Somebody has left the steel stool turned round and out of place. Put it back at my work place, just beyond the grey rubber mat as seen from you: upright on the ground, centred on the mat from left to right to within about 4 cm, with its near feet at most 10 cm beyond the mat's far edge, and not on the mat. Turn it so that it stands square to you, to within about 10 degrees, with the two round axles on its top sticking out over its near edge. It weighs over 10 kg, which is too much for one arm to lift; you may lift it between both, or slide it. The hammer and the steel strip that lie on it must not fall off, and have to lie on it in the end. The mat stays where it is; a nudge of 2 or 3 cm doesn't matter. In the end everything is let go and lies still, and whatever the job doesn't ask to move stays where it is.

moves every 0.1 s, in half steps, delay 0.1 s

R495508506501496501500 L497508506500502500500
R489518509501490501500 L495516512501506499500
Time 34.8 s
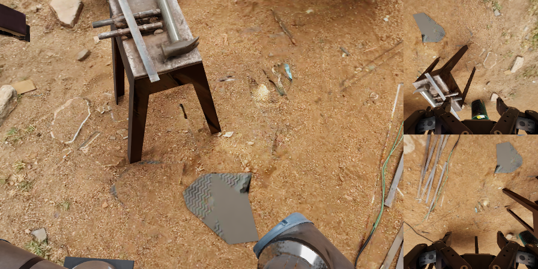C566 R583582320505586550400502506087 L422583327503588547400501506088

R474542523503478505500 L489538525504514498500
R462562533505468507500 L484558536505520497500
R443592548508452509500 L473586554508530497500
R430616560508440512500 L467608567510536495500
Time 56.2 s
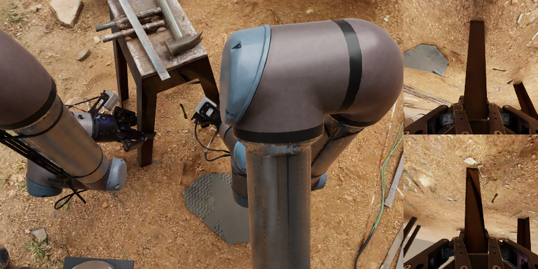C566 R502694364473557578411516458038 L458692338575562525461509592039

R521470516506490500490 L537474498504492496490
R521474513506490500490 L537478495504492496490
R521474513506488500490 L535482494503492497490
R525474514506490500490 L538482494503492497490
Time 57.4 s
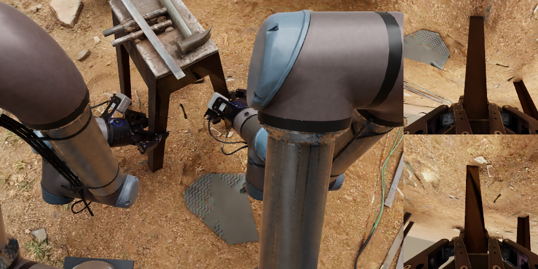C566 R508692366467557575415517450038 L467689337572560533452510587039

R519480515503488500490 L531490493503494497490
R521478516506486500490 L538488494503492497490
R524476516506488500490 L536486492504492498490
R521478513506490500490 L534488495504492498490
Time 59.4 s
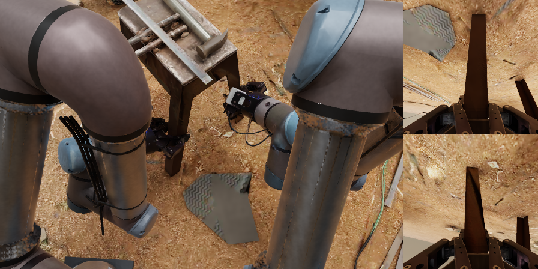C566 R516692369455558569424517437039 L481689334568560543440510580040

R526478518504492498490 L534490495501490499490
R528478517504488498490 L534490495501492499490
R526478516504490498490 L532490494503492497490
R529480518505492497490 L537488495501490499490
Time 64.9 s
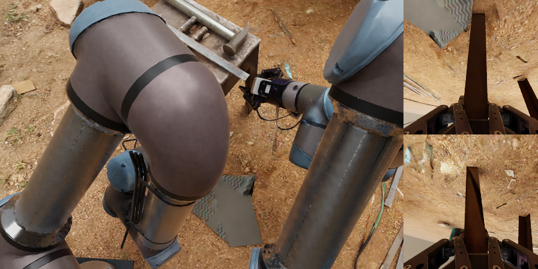C566 R527690376444558560438518424038 L501689334558560555426510567040

R489480515 L493480510
R485474519500494497490 L492472515500496494490
R484468521501494496490 L491468519500494494490
R484466521501492496490 L493466520501494493490
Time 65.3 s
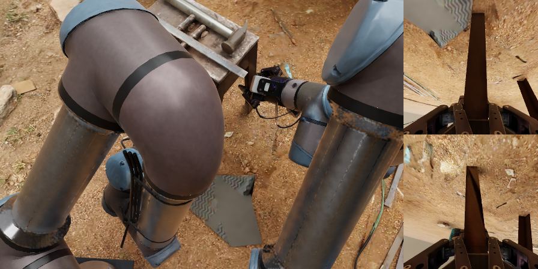C566 R526689376444558559438518423038 L500688335558560555426511566040

R485468519501492496490 L493466520501494493490
R490470518501492499490 L497470519503494494490
R492474515503492500490 L501472517504492496490
R498478514504492501490 L506478514504492498490
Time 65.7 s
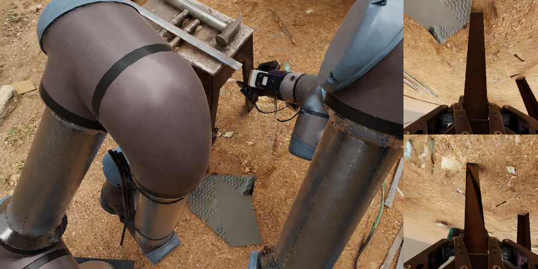C566 R524687379443560556441518421038 L499685337558560556425513564039

R501480514506490503490 L513480512504490498490
R504482514506490503490 L518482510504488498490
R505484515506488503490 L523484510504488498490
R505484518504488501490 L527484508505488497490
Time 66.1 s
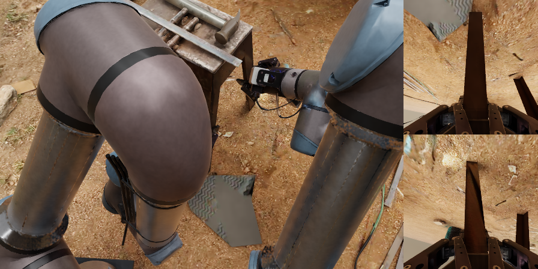C566 R524686380441559555444518419038 L501684338555559559422512561039

R508484518504488501490 L529486507505490497490
R510482519503490500490 L532486507504490496490
R511482518503490500490 L533486508503490497490
R514482518504490498490 L535486509503490497490
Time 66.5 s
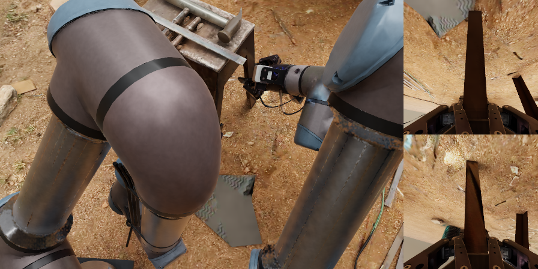C566 R525686381438559552447518417039 L503683339553559561420511559039

R515482519506490500490 L539486511503488497490
R517480520506490500490 L542484513501488496490
R515478522506488500490 L539482513503490494490
R515476522506484500490 L537482512503490494490
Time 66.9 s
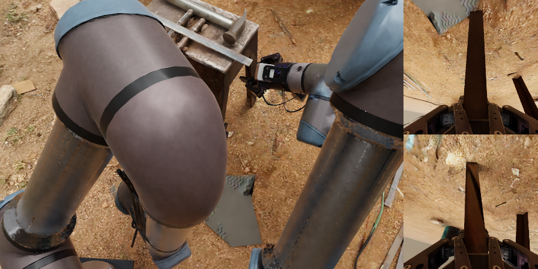C566 R527686382438560551448518416039 L506684339550559563417511555039

R514474523506484500490 L535484509503490494490
R514472523507484501490 L532484510504490496490
R515474522506486500490 L532484510503490497490
R517472526506486500490 L537484512503488497490
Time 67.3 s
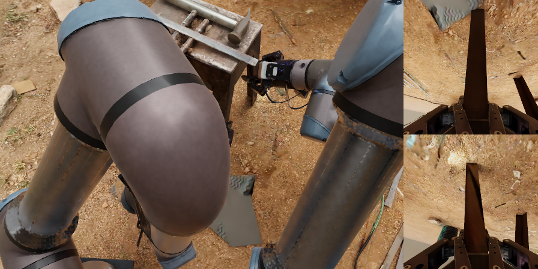C566 R528686383436560548452518414039 L509683340548559565416511553040

R517470526506486500490 L539482513503488494490
R516474527506488500490 L538482515503490494490
R514474529504488501490 L538482515503490494490
R516472530504486501490 L542480516503488494490
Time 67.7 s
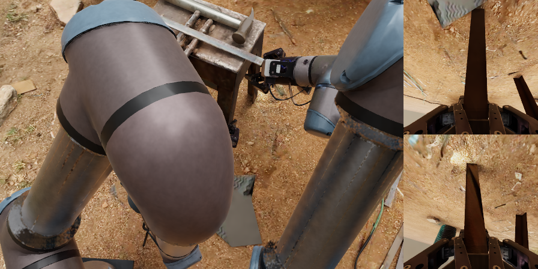C566 R529686385434560545456518412039 L512684341545559567414511549040

R514470532506486503490 L540480515503488494490
R513472528506488500490 L538482515503488494490
R513474528506488500490 L538482515503490494490
R514472532506484500490 L541480518503488494490
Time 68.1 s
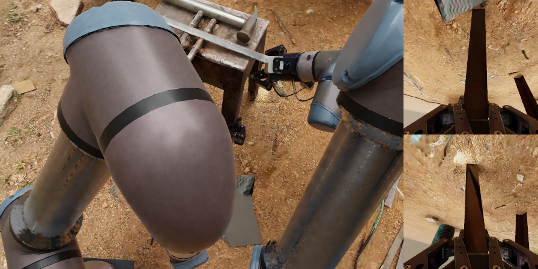C566 R530686386433560544458518411039 L515683342543559568412511546040

R515468535506482503490 L544478520503486494490
R518466537507482501490 L551476524503482494490
R518464540507478501490 L549474523504484493490
R519466539507482501490 L551476521504484493490
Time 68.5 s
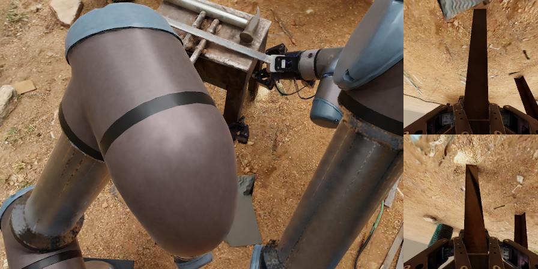C566 R531686387431560540463517409040 L517683343542559569411512544040

R523466540508484500490 L557476524503482494490
R526466542508482500490 L564476525503480494490
R528470541508486500490 L566478525504480496490
R500500500500500500490 L500500500500500500490
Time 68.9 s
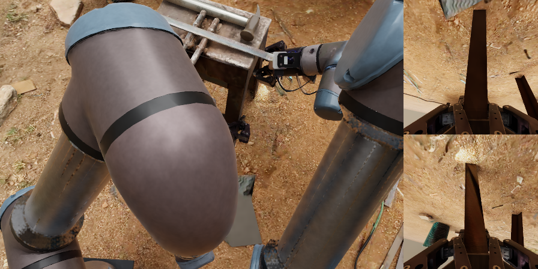C566 R531686388429560537466517407040 L517683344542559569411512544040

L500500500
R488502486 L482496487500506500490
R480500480 L478496486500508497490
R480500477 L488498492
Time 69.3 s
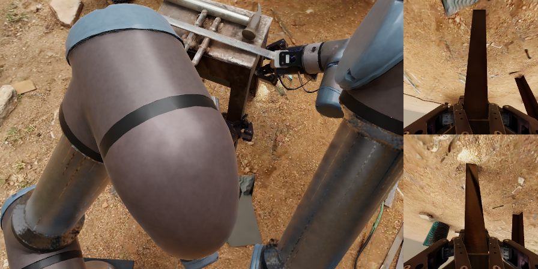C566 R532685389429560537467518407039 L519683345540559570410512542040

R483498480 L488498495
R494498489 L496498499
R503498500 L499498501
R508498509 L500496492
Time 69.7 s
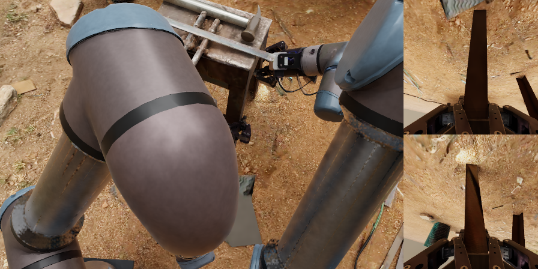C566 R531685387430560538466518408040 L518684343542559569411512544040

R514498518 L500494482
R520498526 L502494480
R520498523 L508496488
R521496513 L511496499
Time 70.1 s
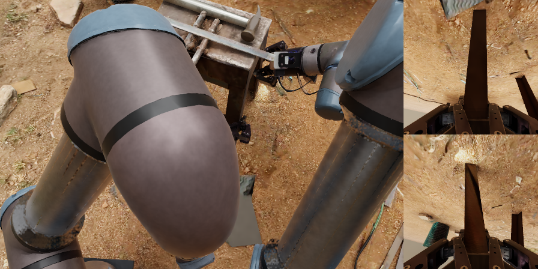C566 R531685387429560537466516407040 L518683343542559569411512544040

R522494512 L513496501
R520494510 L513496501
R520492510 L513496501
R519492512 L511496499
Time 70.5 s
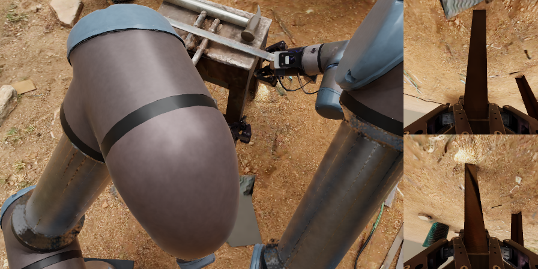C566 R531686387428560536466516407040 L518683343541559569411512543040

R519492512 L508496500
R518492510 L508494500
R518494510 L508494500
R518492510 L508496500
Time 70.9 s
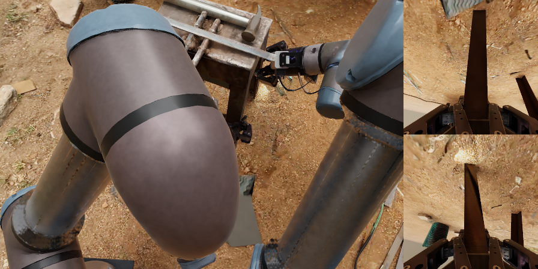C566 R532686388428560536467516407040 L519683344542559569411512543040

R516494509 L506496500
R516494509504500498529 L506496500500500500531
R500500500500500500529 L500500500500500500531
R500500500500500500529 L500500500500500500531
R493500493500500500529 L500500500500500500531
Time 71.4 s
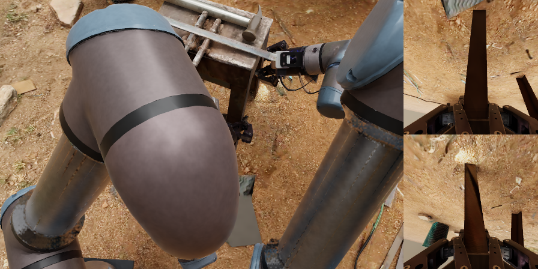C566 R532686388428560536467516407044 L519683344542559569411512544040

R490500493500500500526 L499500499500500500531
R488500492500500500511 L499500499500500500516
R491500495
R497498497
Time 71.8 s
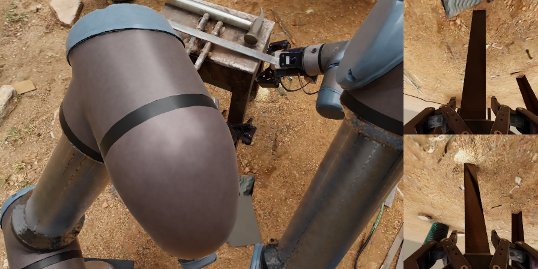C566 R531686387428560536466516407070 L519683344542559569411512544071

hold
hold
hold
hold
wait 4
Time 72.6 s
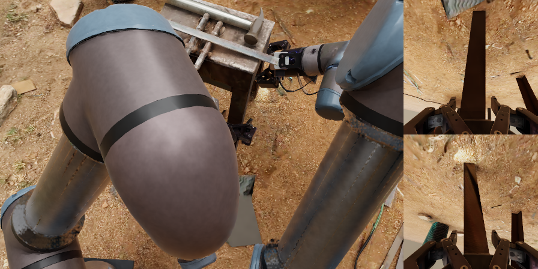C566 R531685387428560536466516407070 L519683343542559569411512544071

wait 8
L495498493
L491496486
R500502500500500503500 L480494469500500500507
R500504500 L471488455500502500507
R503506500502500504500 L450486433497508500511
R503506500503500505500 L430486419495516503511
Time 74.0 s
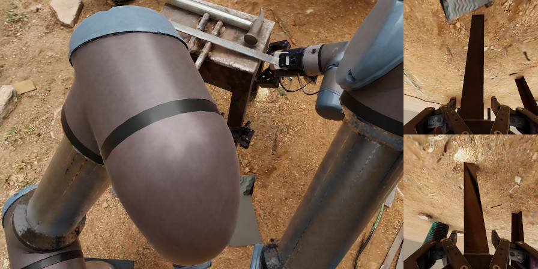C566 R531686387428559536466516407070 L517683340542559569411512544072

R506506500504500504500 L402488415490532505511
R506506500506500505500 L382492413486544509507
R504508498506500505500 L356498430485562511505
R504508498505500507500 L337502445482574511500
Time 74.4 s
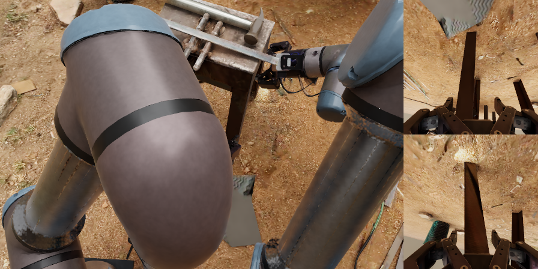C566 R532686387427557537466517408070 L504682330549564560417511555083

R504508498505500507500 L324504471486584509500
R504508498505500507500 L314502492488590505500
R504508498505500507495 L314502521492594500500
R504510498503500505495 L318498547495594493500
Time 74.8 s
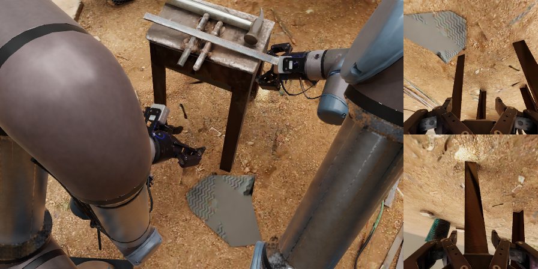C566 R533687387425554539465518408070 L483685327561571535440512579085

R504508498503500503495 L358492547498572490500
R504508498503500503490 L366490571499574486500
R501506499 L399486562501556487500
R501506499503500503500 L402488579501558484500
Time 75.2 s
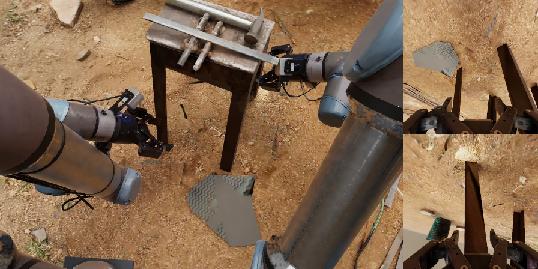C566 R533688387424552539465519408064 L467686333570570513468515594085

R501504499 L426488565501544487500
R501504499503500505500 L434492591499554483500
R504506498503500505500 L443496615499564477500
R504506498503500505500 L463500631497570473500
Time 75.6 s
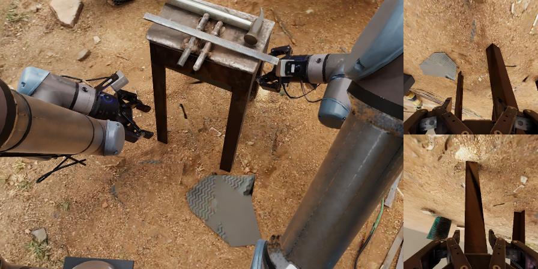C566 R534688387424551540465519408059 L458685342575566497489516598085

R504508498505500507500 L479502640496572472500
R504508498506500505500 L505502623496564472500
R504508498506500505500 L528504603494556473500
R504508498506500505500 L547506564496540480491
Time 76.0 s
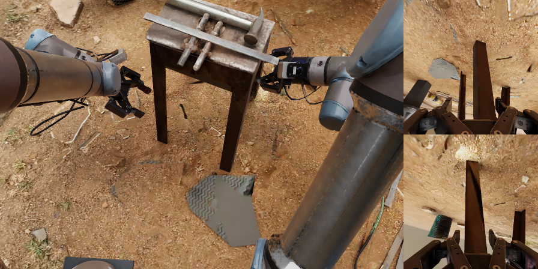C566 R534689387422548541464520409059 L456686356577559477516517597085

R504508498503500505500 L563508532498526485491
R504508498503498505500 L564510506498516490487
R504506498 L562510491500508494487
R501506499 L552508487500504497490
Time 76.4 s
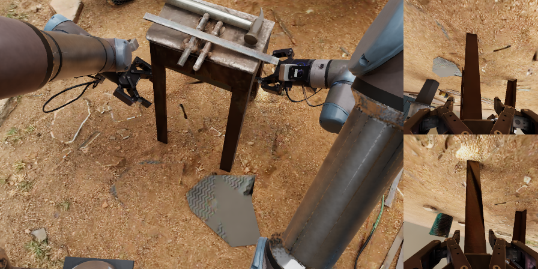C566 R535690387421546542464521409059 L462687362577553466530517594078

R501504499503500503500 L540508488
L526506489
L517504493
L510502495
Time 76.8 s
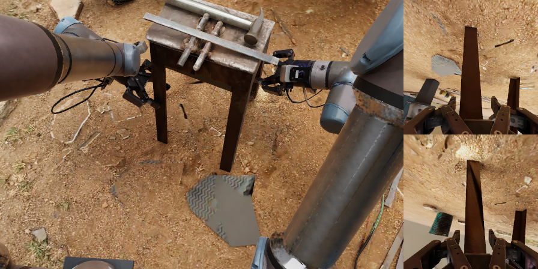C566 R535690387421544542464522409059 L467688360577553465531517594070

L505500497
hold
hold
hold
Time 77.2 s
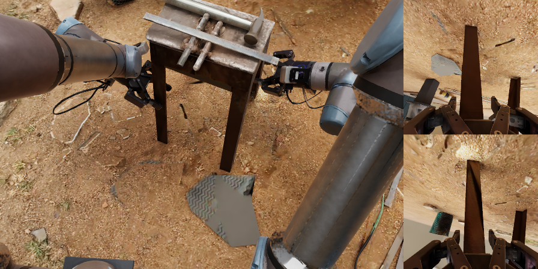C566 R535690387421544542464522409059 L468688360577553465531517594070

hold
hold
R501498501499500499492 L498498496499500499483
R503498500499500499492 L497498492499500499483
R501496499499500499460 L498498493499500499460
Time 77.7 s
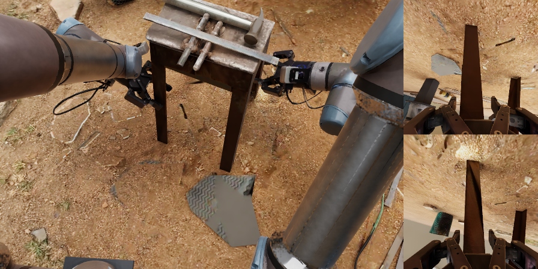C566 R535691387421544542464521409059 L468688360577553465531517594070

R501494499499500499460 L497498495499500499460
R501492499499500499460 L497498497499500499460
R501494499500500500460 L497498500500500500460
R500492497500498500461 L499496501499500499460
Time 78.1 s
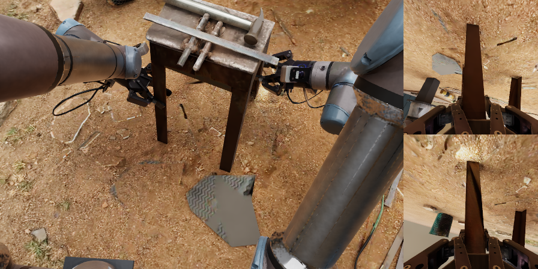C566 R535690387421545542464521409039 L468688358578552464531518593040

R499490499499498499461 L496490502500500497461
R499486499499498499461 L497488503497500497461
R500484500 L499486504496500496461
R499480504499500499490 L499484507496498496490
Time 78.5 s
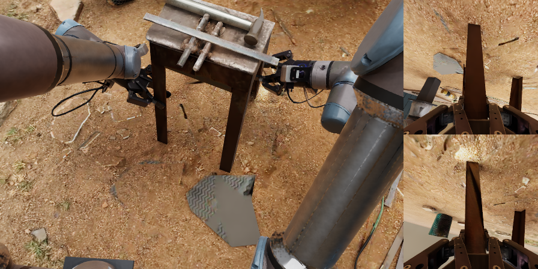C566 R535690386421546541465520409039 L468688358578551464532518593040

R499478507 L499480507494498495490
R498478511500498500490 L500482506496496496490
R496478513501496499490 L502482504497494495490
R497480516503494500490 L503482503497492495490
